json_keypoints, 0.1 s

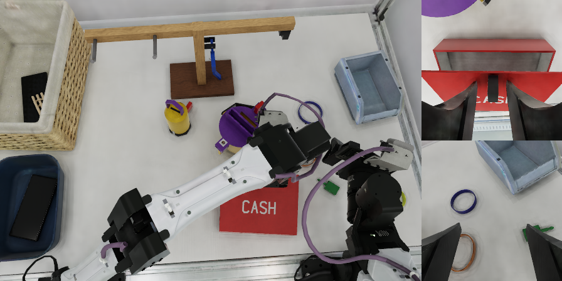R 272 -348 103, 92 -32 -24, -36 -92 -15, 80. L 217 -120 102, 25 -1 -97, -11 -99 -2, 34. Camera 68 -4 811, 33 -1 -94, -7 -100 -1
{"right": {"points": [162.3, -309.1, 131.1, 290.4, -301.8, 110.3, 253.9, -394.1, 95.1]}, "left": {"points": [187.5, -118.8, 218.0, 214.5, -146.8, 101.3, 220.4, -93.1, 102.4]}}

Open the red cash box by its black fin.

{"right": {"points": [162.4, -309.1, 131.2, 290.6, -301.8, 110.4, 254.0, -394.1, 95.3]}, "left": {"points": [192.6, -119.6, 203.6, 221.3, -149.9, 87.9, 227.3, -96.6, 87.9]}}
